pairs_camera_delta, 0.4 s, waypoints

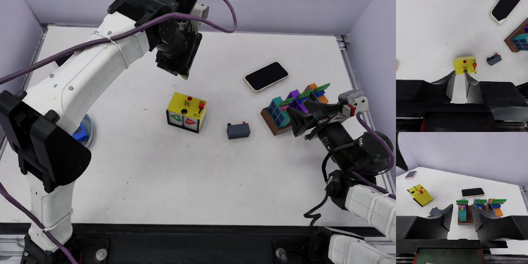R 263 -65 646, -40 -83 39, 91 -33 23, 52. L -42 -154 640, 21 -1 98, 92 35 -19, 27. Camera 698, 3 -44 -90

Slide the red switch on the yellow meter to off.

R: position x=+0 y=+0 z=+0 rotation rx=+0.1 ry=+0.1 rz=+0.0 grip=-1 | L: position x=+54 y=+61 z=+23 rotation rx=+1.0 ry=-4.1 rz=-3.4 grip=-1
